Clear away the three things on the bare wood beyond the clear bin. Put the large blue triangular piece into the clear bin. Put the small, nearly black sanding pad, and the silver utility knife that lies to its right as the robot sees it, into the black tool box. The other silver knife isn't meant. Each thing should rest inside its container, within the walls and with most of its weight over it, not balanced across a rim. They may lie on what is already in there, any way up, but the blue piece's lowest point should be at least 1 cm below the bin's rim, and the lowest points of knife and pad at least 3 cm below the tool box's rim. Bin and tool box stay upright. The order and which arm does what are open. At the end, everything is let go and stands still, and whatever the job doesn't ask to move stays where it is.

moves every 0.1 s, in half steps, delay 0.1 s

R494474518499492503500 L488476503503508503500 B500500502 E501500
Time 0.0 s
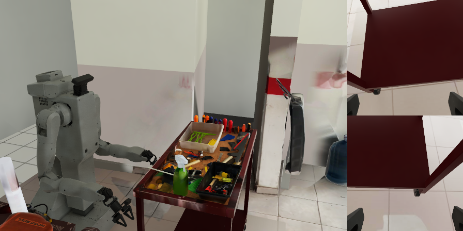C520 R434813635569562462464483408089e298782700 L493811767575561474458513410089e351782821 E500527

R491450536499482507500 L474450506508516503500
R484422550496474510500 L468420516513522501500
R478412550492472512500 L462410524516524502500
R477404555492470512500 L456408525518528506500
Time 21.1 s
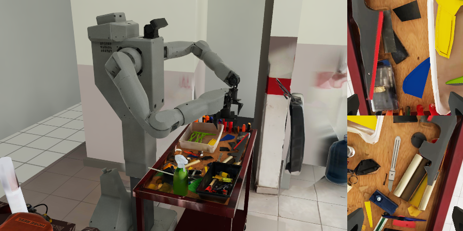C520 R575674667509596526599494486089e481641593 L593674727495599487410501543090e549588827 E500558

hold
hold
hold
hold
R490518508497506503460 L511510519496508501460
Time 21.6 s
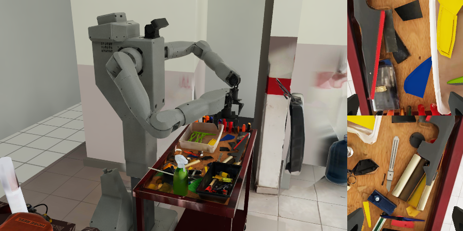C520 R575674667509596526599494486089e482642593 L594674727495599487410501543090e549588827 E500558

R482538515493512505460 L521522541495516504460
R474558522492514507470 L529532562496518506471
R472564527493512509491 L530534570495518508491e473536527
R478550523492510507500 L525528557496516506500e476538521
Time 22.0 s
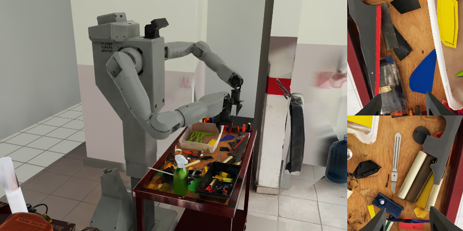C520 R573682669508598520597497478043e481644595 L599677733491598484416501554044e548590829 E500558

R487550517492512507500 L522536560495520508500e478538516
R492560513492516507500 L519548570495522510500
R486568520495516508500e465594591 L518544568496516508500
R477572525497510510500e469568568 L522536560496518506500
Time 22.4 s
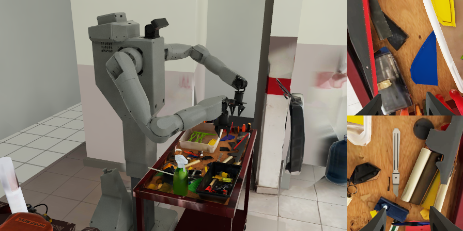C520 R573690670508599513595496470043e480652602 L604684744484597481425501566044e545596832 E500558

R478562527501504508500e478542546 L527532558494522506500e490534502
R488536515 L521528548496518506500e491540499
R501512504 L507546538495520508500e494544494
R508502497 L491564533498520511500
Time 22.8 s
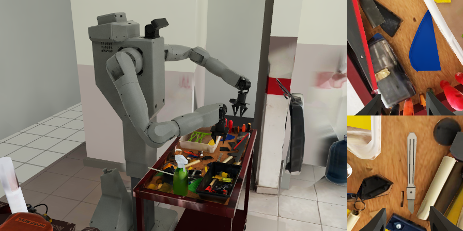C520 R568702675503599513595501468043e476661611 L610687752480596478435503576044e543601832 E500558

R503504497 L484562521499516509500
R500504500 L492536507498514505500
L494522496499508503500e497526492
L499514492e494526496
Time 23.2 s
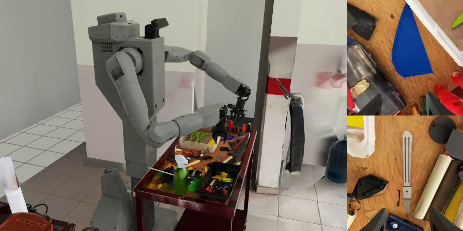C520 R569702674504599512594500467043e476661611 L607698757472594480444501583044e543606830 E500558

L492520496
L481532505
L488520502
L497508497
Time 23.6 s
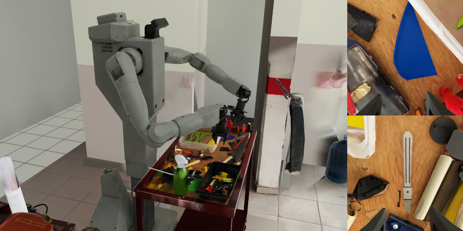C520 R569702674504599512594500467043e476661611 L606702756471594481444500583044e543610829 E500558

L498510494
L499506496
Re504492494
Re504490494
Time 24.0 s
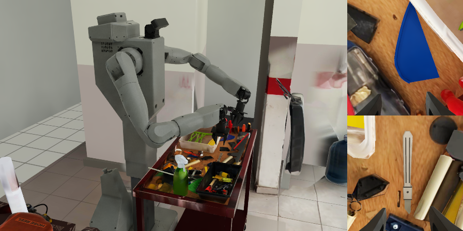C520 R569702674504599512594500467043e476661611 L606703755472594480444501583044e543610829 E500558

R499498496
R501496497
R501496497
R501496497
hold
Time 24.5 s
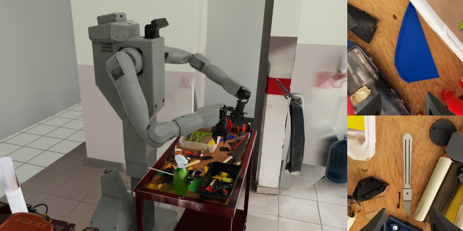C520 R570702675504599513595500467043e476661611 L606703755472594480444501583044e543610829 E500558

hold
hold
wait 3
R501520502500500500490 L485522495498498501464
R501542502500500500490 L469548492498498501464
